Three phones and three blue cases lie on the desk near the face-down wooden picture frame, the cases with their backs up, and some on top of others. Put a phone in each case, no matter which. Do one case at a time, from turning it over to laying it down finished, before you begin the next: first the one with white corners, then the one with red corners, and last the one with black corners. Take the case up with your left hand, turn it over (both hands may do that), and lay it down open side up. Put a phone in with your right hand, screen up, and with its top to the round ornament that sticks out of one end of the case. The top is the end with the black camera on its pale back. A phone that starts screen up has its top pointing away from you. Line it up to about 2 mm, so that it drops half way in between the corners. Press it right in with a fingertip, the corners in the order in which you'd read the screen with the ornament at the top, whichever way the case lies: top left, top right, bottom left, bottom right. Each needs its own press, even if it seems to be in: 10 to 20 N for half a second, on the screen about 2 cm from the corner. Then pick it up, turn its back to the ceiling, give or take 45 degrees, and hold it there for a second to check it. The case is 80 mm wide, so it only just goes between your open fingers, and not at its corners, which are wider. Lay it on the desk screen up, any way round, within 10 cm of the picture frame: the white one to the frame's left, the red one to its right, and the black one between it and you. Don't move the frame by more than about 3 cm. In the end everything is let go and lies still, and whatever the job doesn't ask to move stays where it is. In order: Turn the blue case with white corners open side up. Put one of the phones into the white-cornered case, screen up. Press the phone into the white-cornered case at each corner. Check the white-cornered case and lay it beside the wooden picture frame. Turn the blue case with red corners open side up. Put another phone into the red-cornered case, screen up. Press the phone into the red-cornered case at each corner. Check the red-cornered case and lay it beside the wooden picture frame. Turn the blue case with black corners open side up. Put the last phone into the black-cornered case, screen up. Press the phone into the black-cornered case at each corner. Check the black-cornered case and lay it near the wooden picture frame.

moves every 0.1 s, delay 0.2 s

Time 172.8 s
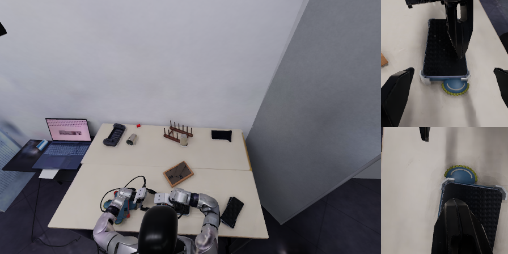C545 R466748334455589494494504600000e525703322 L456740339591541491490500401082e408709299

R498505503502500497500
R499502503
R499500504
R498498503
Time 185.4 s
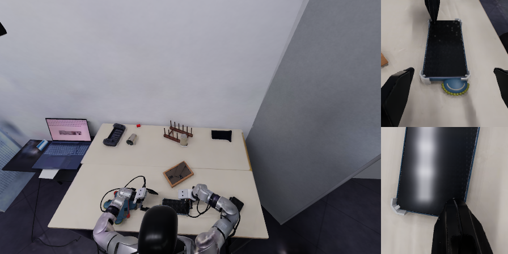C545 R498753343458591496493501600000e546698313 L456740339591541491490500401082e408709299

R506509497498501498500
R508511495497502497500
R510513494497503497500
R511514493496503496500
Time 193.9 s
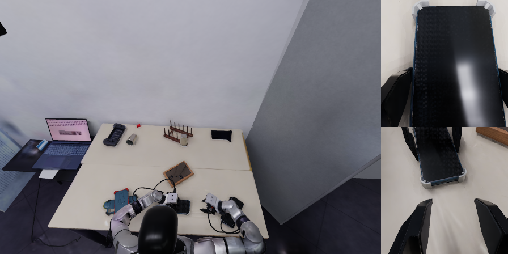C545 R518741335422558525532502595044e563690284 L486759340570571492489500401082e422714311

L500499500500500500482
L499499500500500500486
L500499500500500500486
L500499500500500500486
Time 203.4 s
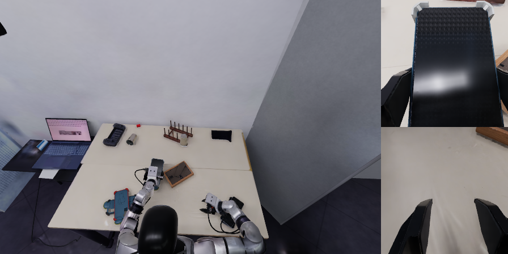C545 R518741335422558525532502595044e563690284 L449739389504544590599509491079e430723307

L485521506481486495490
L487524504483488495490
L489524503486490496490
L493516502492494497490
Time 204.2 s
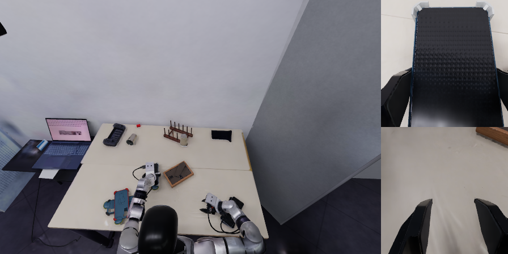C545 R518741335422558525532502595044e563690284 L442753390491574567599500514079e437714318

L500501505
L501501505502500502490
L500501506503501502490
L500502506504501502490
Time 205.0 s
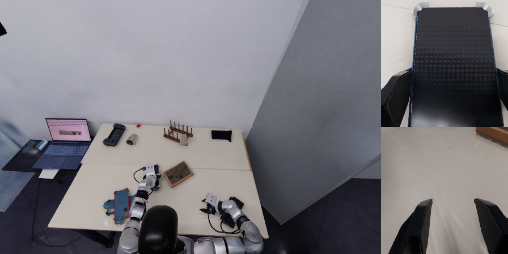C545 R518741335422558525532502595044e563690284 L441758391490573567599499515079e438713318

hold
hold
L501500501501501502514
hold
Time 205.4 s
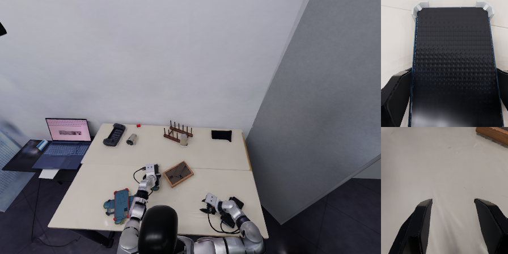C545 R518741335422558525532502595044e563690284 L441758392490573568599499515079e438713318

hold
hold
hold
hold
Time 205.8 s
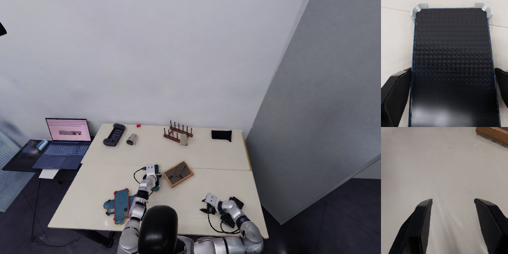C545 R518741335422558525532502595044e563690284 L441758392490572568599500514082e439713318

L500495500
L500490500
L500483497
L499478494501499500500
L501471486506499500500
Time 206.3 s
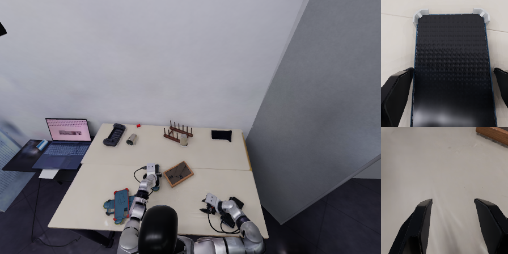C545 R518741335422558525532502595044e563690284 L442756392489572569599502514082e438714318

L503466480510500500500
L504462478512500500500
L504461479513500501500
L502475486508500500500
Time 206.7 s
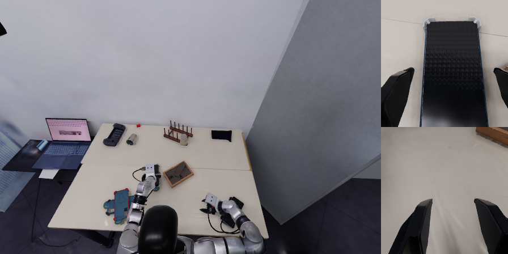C545 R518741335422558525532502595044e563690284 L442747387488566574599502514082e436719313

L502488493504501499500
L500499498
L499503498
L498503498
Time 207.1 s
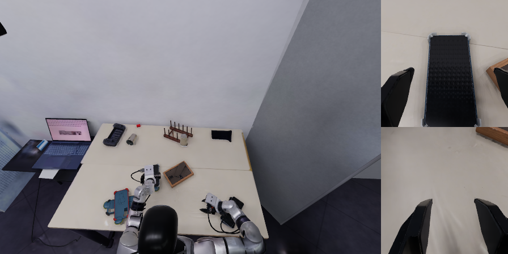C545 R518741335422558525532502595044e563690284 L443738383488558580599501514082e435723309

L498503498
L499502499
L499501499
hold
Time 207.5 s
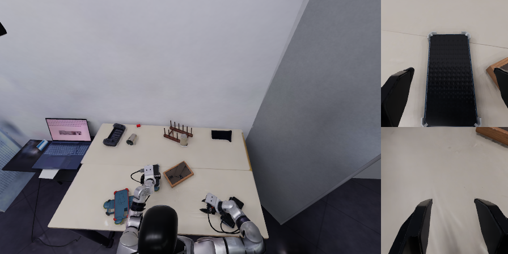C545 R518741335422558525532502595044e563690284 L443739383488559580599501514082e435723309

hold
hold
hold
R498500502505499498500 L490502491500499501500
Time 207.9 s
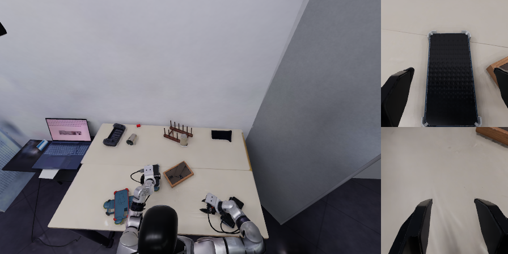C545 R518741335422558525532502595044e563690284 L443739383488559580599501514082e434724308

R496500503509498496500 L481503481500498501500
R495499503513496495500 L475502474501497500500
R494498504515496495500 L474499473501497499500
R494497504515496495500 L475499475501497499500
R494497504515496495500 L475499475
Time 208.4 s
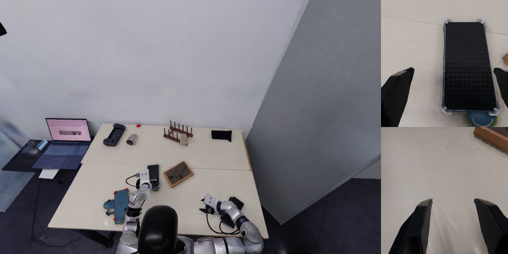C545 R517741336424558529530491595044e563690284 L436741376485560579599502517082e431727303

R494497505515496494500 L474501474501498500500
R493498505515496494500 L474501473502497500500
R493498504515496495500 L475501473502497499500
R493498503515496495500 L473500473502497499500
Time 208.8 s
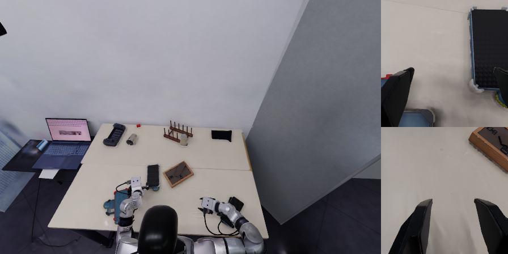C545 R515740338427558537525473593044e563690283 L426742366482560578598502521082e425729294

R492497503515496495500 L473499475502497499500
R491497502514496495500 L473500475502497499500
R492498501513496496500 L475500477502497499500
R493499501511496496500 L478499480502497500500
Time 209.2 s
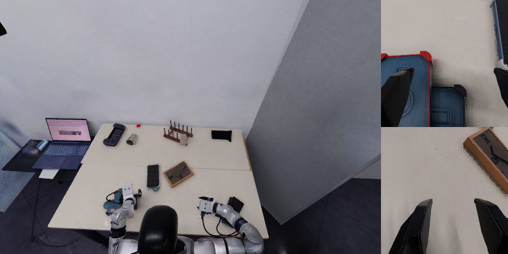C545 R514740339430556544519456587044e563690283 L416744356480559578597502524082e420730283

R494499501510497497500 L482499485
R495498500507498499500 L487499490
R496499500506498499500 L487499491
R495498500507498498500 L487500491500498500500
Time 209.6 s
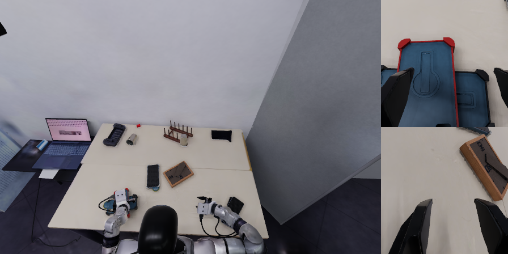C545 R512740340431554548514444582044e563691283 L410744349479559578597501525082e417728274

R494498499507498498500 L487501491
R495499499506498498500 L488501492
R497499499505498498500 L489501492500497501500
R497499499505498499500 L488500492500497501500
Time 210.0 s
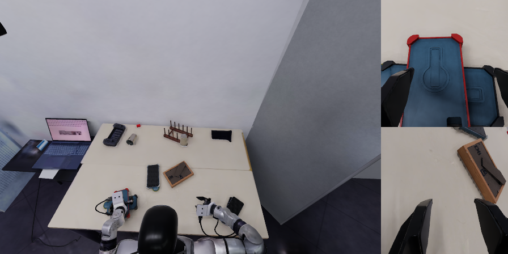C545 R511739340431552551511438577044e563691282 L408744347479559578597500526082e416727271

R496500499505498499500 L488500492500497501500
R496499500505499499500 L489502492
R496499499503499500500 L492501495
R498500499 L493500497
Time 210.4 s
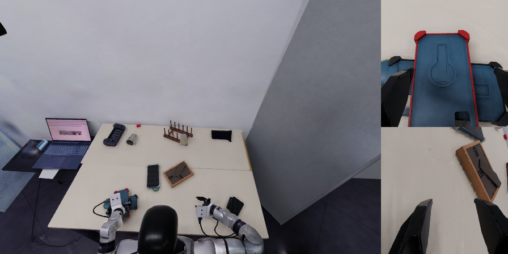C545 R511739340432550553508433574044e563691282 L406745344479559578596499527082e415727269

R498500499 L494500498
L494500497
L494500497
L495501498
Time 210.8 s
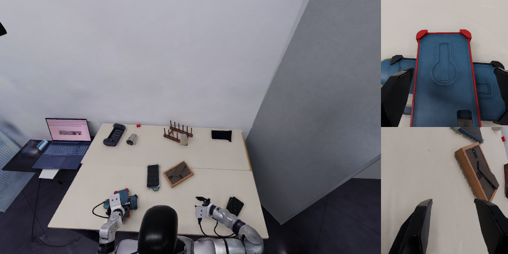C545 R510739340432550554508432573044e563691282 L405744344478559578596499527082e415726268

L497500499
L498501499
hold
hold
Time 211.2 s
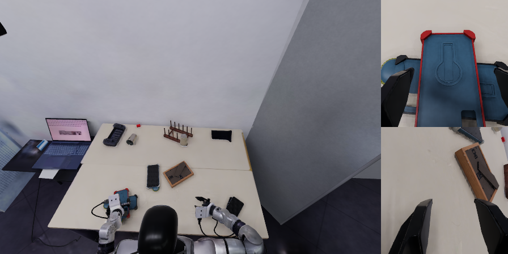C545 R510739340432549554508432573044e563691282 L404744344477558578596500528082e415726268

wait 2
L500502500497500503500
L501505501494500506500
L502508501491499508500
L502510500489499508500
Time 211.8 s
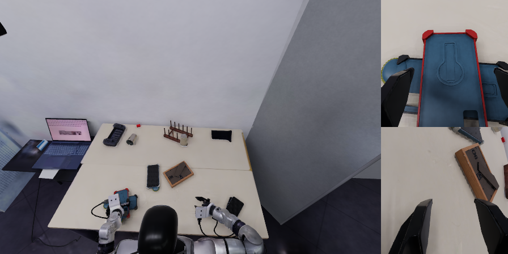C545 R510739340431549554508432573044e563691282 L403745344475559577596502529082e415726268

L502509499491500506500
L503511499493501504500
L504510500496501503500
L503508501497500502500
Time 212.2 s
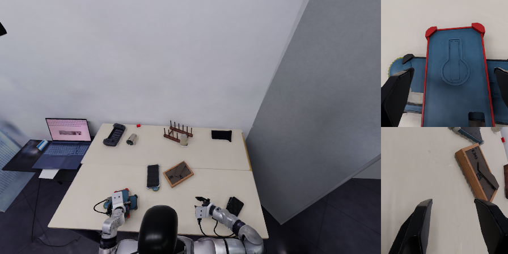C545 R510739340431549554508432573044e563691282 L403747344468563570594514529082e415727273

L501507501
L502508501e498498497
L502509501
L502506501
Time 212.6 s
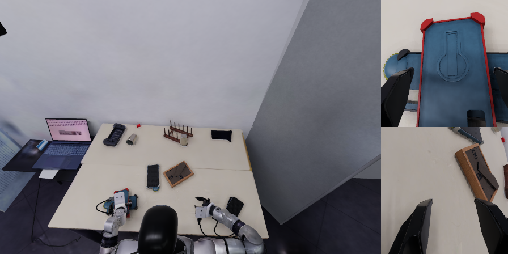C545 R510739340431549554508432573044e563691282 L403750344467565568594518529082e415727273

L501505501
L500505501
L498504500
L497502500
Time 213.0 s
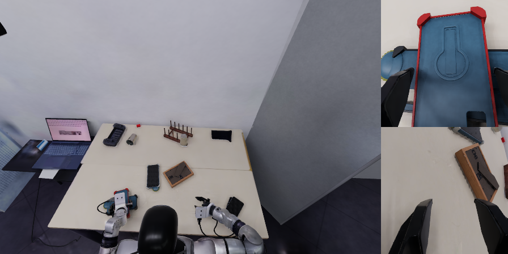C545 R510739340431549554508432573044e563691282 L404752344467566568594517529082e414726272

L497502499501501497500
L498502500502501494500
L498503500503500492500
L498503500504500491500
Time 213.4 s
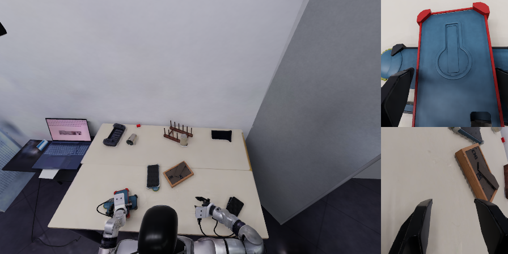C545 R510739340431549554508432573044e563691282 L403753344469566569595515528082e414726271

L499504500504500490500
L499503501503500490500
L499502501502499493500
L500501500501499497500
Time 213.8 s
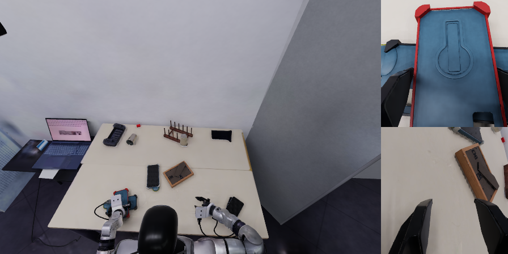C545 R510739340431549554508432573044e563691282 L402755344477566571596504528082e413725268

hold
hold
hold
hold
